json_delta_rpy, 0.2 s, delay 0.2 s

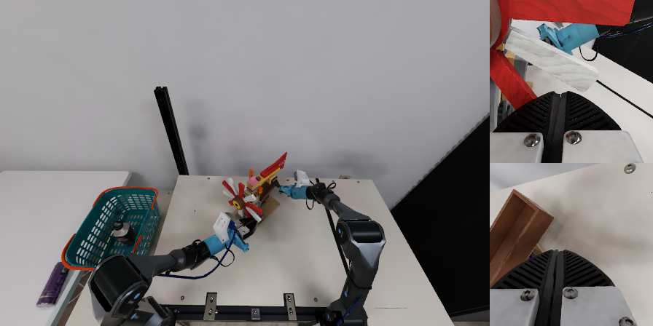R 503 -168 57, 55 43 -72, 7 -88 -47, 0. L 282 -16 156, 58 -80 -15, -74 -59 31, 0. Camera -87 36 853, 70 -2 -71, 1 -100 3

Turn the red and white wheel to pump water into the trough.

{"right": {"position": {"x": 5.0, "y": -1.4, "z": -0.7}, "rotation": {"roll": 6.3, "pitch": 4.2, "yaw": -2.8}}, "left": {"position": {"x": 14.9, "y": 15.8, "z": -12.6}, "rotation": {"roll": 1.5, "pitch": -0.5, "yaw": 2.4}}}
